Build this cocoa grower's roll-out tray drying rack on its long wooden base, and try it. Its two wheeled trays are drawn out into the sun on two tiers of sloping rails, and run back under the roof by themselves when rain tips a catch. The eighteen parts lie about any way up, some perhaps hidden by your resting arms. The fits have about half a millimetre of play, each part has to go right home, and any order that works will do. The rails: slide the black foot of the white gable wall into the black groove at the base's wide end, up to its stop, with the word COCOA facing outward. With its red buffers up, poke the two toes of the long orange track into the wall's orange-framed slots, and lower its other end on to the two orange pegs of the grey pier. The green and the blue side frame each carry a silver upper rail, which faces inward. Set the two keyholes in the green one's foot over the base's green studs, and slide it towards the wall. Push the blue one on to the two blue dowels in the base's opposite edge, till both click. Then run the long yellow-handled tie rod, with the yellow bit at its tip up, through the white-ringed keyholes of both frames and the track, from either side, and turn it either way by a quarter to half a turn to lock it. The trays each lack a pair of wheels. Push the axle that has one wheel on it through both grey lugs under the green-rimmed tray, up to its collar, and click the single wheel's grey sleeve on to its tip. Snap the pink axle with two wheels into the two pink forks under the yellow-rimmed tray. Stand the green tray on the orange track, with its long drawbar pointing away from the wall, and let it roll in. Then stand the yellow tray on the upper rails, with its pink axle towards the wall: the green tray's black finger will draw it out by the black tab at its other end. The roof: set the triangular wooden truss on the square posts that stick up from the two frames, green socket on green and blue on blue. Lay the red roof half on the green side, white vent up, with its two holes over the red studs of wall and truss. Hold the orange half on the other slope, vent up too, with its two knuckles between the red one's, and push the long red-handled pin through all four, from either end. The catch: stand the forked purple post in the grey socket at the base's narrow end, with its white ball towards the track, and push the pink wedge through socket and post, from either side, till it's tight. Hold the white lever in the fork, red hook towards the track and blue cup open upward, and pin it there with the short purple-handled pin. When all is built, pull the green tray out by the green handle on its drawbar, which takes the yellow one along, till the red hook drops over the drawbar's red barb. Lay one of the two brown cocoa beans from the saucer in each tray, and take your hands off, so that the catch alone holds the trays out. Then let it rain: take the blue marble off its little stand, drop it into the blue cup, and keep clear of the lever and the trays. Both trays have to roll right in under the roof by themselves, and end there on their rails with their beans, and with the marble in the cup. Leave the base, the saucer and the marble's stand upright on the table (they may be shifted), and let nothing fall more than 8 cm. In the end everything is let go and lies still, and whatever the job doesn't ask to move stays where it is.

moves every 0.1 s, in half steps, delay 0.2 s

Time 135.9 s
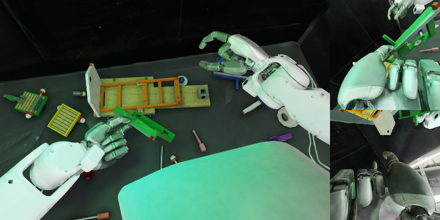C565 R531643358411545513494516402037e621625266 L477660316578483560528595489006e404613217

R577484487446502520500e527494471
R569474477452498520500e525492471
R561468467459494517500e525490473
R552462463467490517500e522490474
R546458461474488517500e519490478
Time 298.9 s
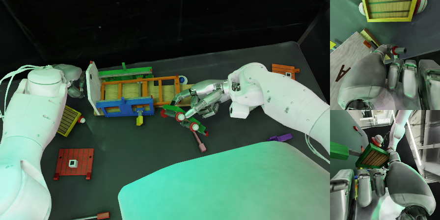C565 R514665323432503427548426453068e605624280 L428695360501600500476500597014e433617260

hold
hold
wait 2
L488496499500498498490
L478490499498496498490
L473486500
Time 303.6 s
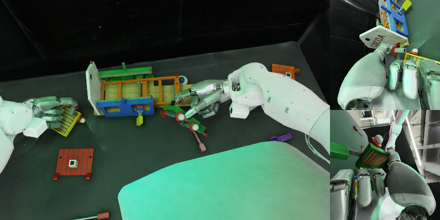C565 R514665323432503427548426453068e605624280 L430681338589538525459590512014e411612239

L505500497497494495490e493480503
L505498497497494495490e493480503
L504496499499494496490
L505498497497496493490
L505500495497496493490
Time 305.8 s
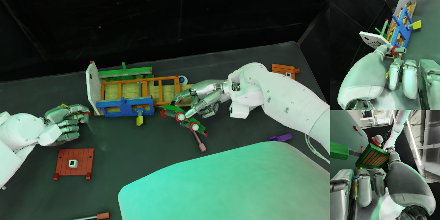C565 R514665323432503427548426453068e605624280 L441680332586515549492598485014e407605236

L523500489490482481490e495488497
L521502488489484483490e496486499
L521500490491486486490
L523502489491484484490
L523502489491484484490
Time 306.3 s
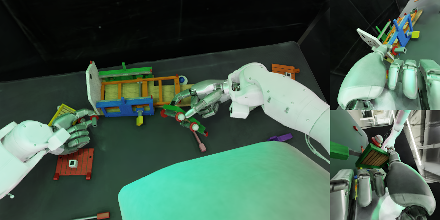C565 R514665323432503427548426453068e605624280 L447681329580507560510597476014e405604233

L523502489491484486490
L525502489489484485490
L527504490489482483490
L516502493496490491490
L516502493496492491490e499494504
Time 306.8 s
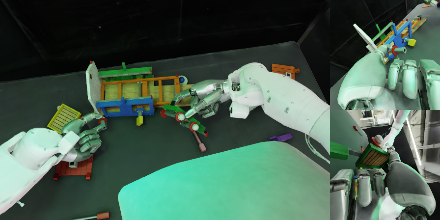C565 R514665323432503427548426453068e605624280 L454681326570502571528591470014e405605231

L522502493493486486490e501496504
L528502492491484486490
L518502494494490490490
L517502496496490491490
L524502495495486487490
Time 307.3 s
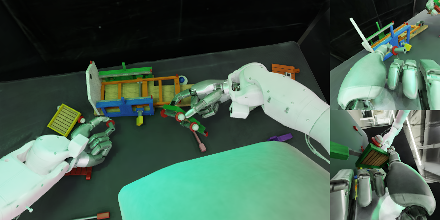C565 R514665323432503427548426453068e605624280 L460682324561499579542585469014e405605230

L528504492491486486490
L524504493492490488490
L524502495494490488490
L526502496494488488490
L530504497494488488490
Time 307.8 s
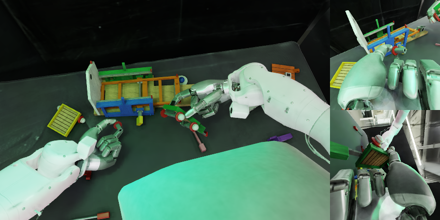C565 R514665323432503427548426453068e605624280 L465682323552498585554579469014e405607230

L530504497494488488490
L528504496494488488490
L527504498494488488490
L529504498495488487490
L531502497495488487490
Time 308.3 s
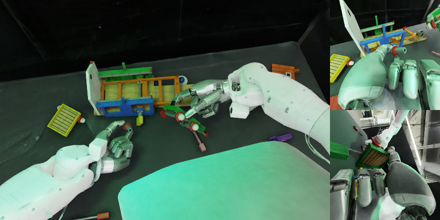C565 R514665323432503427548426453068e605624280 L473683322540498592566570473014e407611231

L523502497496492491490
L522502501497494493490
L526504502496492491490
L531504501496490491490
L531504501496490491490
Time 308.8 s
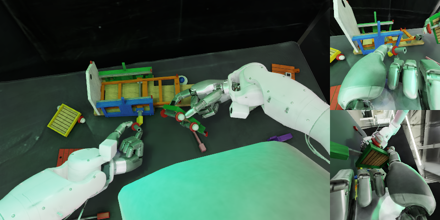C565 R514665323432503427548426453068e605624280 L479684322533498595574563476014e409614232

L531504501496490489490
L522502501497494493490
L522502501497494495490
L526504504497494493490
L530504505498494491490
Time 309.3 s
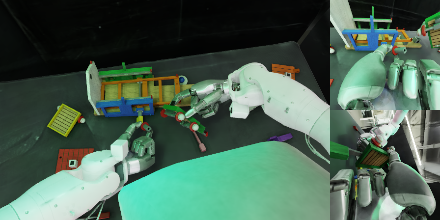C565 R514665323432503427548426453068e605624280 L485685322525499597580557480014e412619234

L527504506497494493490
L530506505495494493490
L530506505495492493490
L528504504497492493490
L519502504499496496490
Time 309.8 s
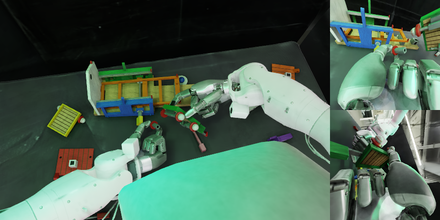C565 R514665323432503427548426453068e605624280 L493686324519500598585551484014e416623237

L517502506498498498490e513518499
L519504506498498498490e514518501
L522506503498498498490
L519502506498498498490
L517502506500498498490
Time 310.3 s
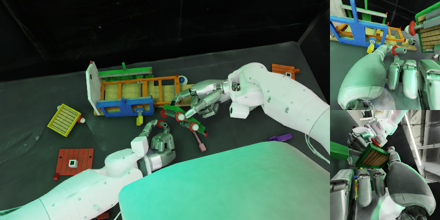C565 R514665323432503427548426453068e605624280 L498687325515501599587548486014e419627238

L515502506500498498490
L516502504
L514502503498498498490
L512502503
L509502504
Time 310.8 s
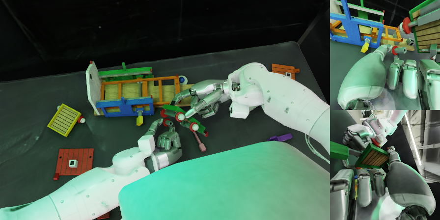C565 R514665323432503427548426453068e605624280 L502688326514502599588546487014e422629240

L505500503
L513494499
L520488494
L524484495
L513490497
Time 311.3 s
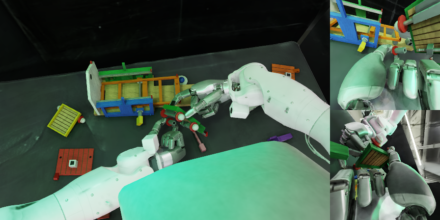C565 R514665323432503427548426453068e605624280 L505687326513502599588546487014e424630241

L504496499
hold
hold
L502498502502498502490
L502496502503498505490
L504492499
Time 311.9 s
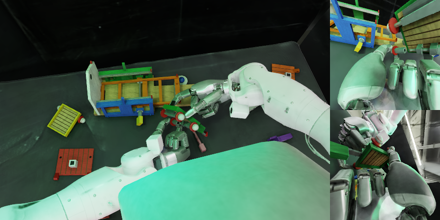C565 R514665323432503427548426453068e605624280 L507686326513502599588546488014e425630241

L505492497
L505492497
L505492495
L505492495
L505492495
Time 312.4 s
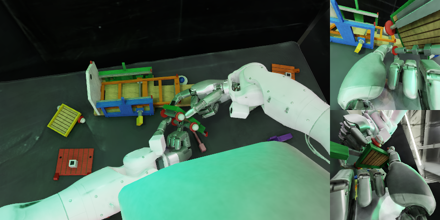C565 R514665323432503427548426453068e605624280 L509684325512501599587548489014e425630242

L502494498
hold
hold
hold
R498502502 L502498498
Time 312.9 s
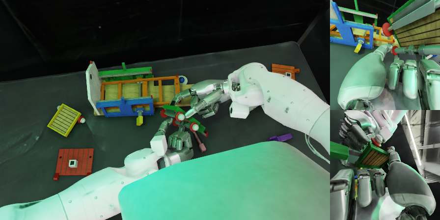C565 R514665323432503427548426453068e605624280 L509683325512501599587548489014e425630242

R497506503 L502496498502498500490
R498504502 L502496498
R498504502 L503496497
R498506502 L503494497502500502490
R498504500 L502496498
Re499490506 L504496499
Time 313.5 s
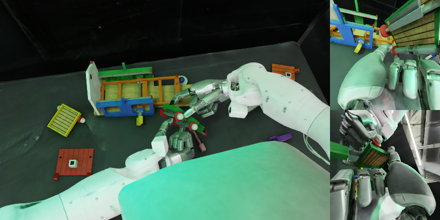C565 R513665324432502427548426453068e604624280 L509682324511500599587549490014e425630242

Re499490506 L504498499
L504496501
L504496501
L504496499
L504498499
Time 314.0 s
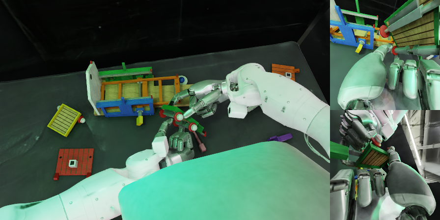C565 R513666323432502427548426453068e603623281 L509682324511501599586549490014e425630242

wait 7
R498504502 L502496498502500500490
R497506503 L503494497503500503490
R497506503 L503494497
R499506504 L505496497
R499504504 L506496499
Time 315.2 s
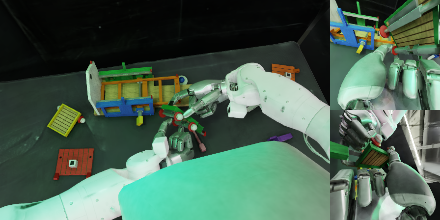C565 R512665323432502426549426453068e603623281 L509682324510500600586551492014e425630242

R499504504 L506496499
R499506504 L506496499
R499506504 L506496499
R499506504 L507496497
R502504502 L509496498
R502504502 L508496500
R499506504 L506496499
R499506504 L506496499
R499506504 L506496499
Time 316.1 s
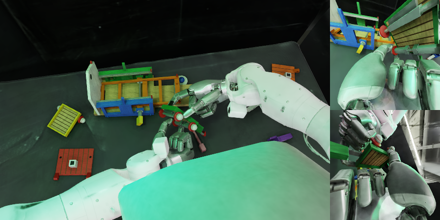C565 R513665323432502426549426453068e603623281 L509682324510499600586551492014e425630242

R499504504 L507496497
R500504502500500500490 L504496499
R500502500 L502498500500500498490
L500500500
hold
hold
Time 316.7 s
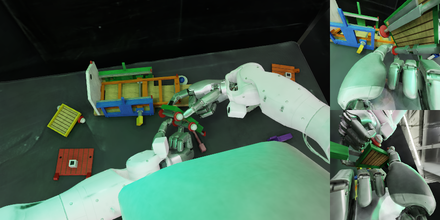C565 R512665323433501426550426454068e602623281 L509682324510499600586551492014e425630242

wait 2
L500500502
L497502503
L497502503
L500502502
hold
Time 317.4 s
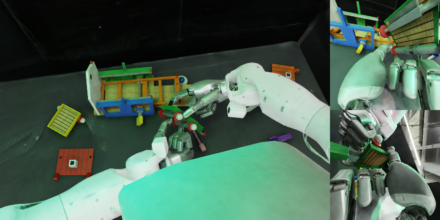C565 R512665324432501426549426453068e602623281 L509682324510499599586550492014e425630242

hold
hold
L498500500500498502514
L498500500500498502507
hold
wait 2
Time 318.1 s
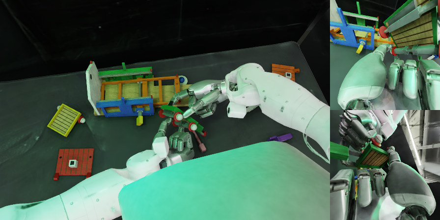C565 R512666324432502426549426453068e602623281 L509682324510499600586550492019e425630242

hold
L500494498500500498521
L503488495500500498521
L503492497500500498511
hold
hold
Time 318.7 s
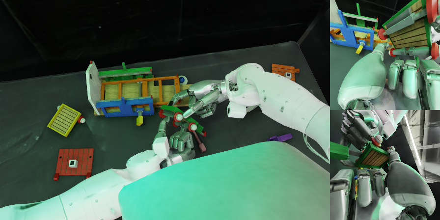C565 R512666324432502426549426453068e602623281 L510680324510498599587550492037e425630241

hold
hold
hold
hold
hold
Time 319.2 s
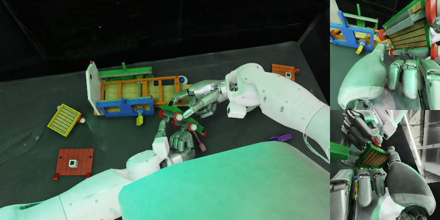C565 R512666324432502426549426453068e602623281 L509680324510498600587549492037e424630241

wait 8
L499500487
L500500475
L498500473
L496500472
L497500479
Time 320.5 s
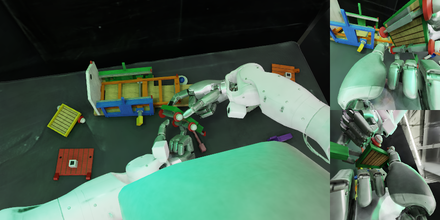C565 R512666324432502426549426453068e602623281 L509680320510499600587549492037e423630240

L491492484
L487484487504498501500
L482482488506498499500
L483482486
L483482486504498499500
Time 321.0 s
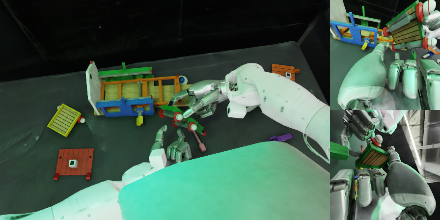C565 R512666324432502426549426453068e602623281 L507678316509497600587549494037e420629237

L485480486
L485482486504498499500
L489488493
L489488493506500501500
L486480491512500503500
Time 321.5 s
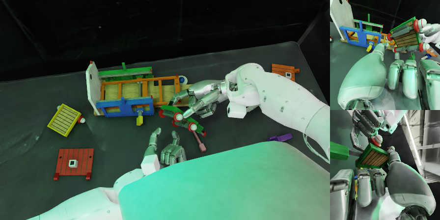C565 R512666324432502426549426453068e602623281 L503674312507493600587549497037e416626233

L484478490514500503500
L484480490512500503500
L484478490512500503500
L484478490512500503500
L491486494508500502500
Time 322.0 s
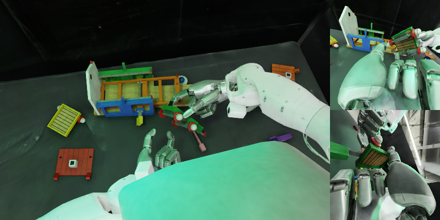C565 R512666324432502426549426453068e602623281 L499669310508484598586551502037e413624230

L491488494509500504500
L488482489515500507500
L485480486519500508500
L484480488517502508500
L487482487519502508500
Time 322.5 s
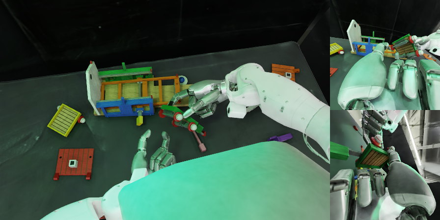C565 R512666324432502426549426453068e602623281 L496664308509473596584554508037e411622228

L487480487522502511500
L487482485522502511500
L487482485526502512500
L488484483527502515500
L491490488518502510500e497506479
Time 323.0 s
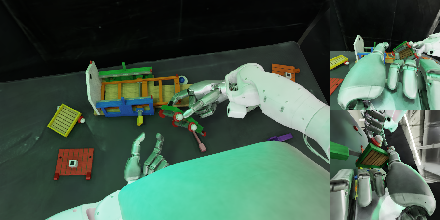C565 R512666324432502426549426453068e602623281 L492659304514456588579559517037e409620225

L493490486520502513496e497508477
L492486482528504519500
L490486481532504520500
L492488482530504521500
L496490483530504521500
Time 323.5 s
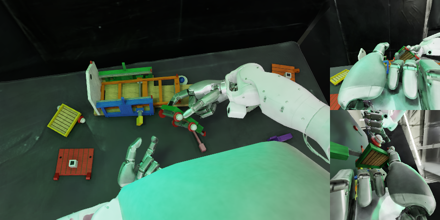C565 R512666324432502426549426453068e602623281 L490655300524438575570564530035e408621221

L495492485530504521500e501512478
L498494483530506523500e502514472
L498498481528506523500
L499498485528506523500
L501496486527506525500
